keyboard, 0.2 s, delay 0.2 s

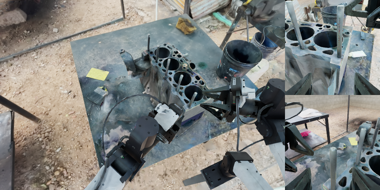R 209 453 271, -94 11 31, 31 1 95, 49. L 112 493 237, 68 25 69, 71 0 -70, 48. Camera 773, 0 84 54, 100 0 0

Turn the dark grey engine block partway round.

R> f1 x1 L> d3 w2 x1
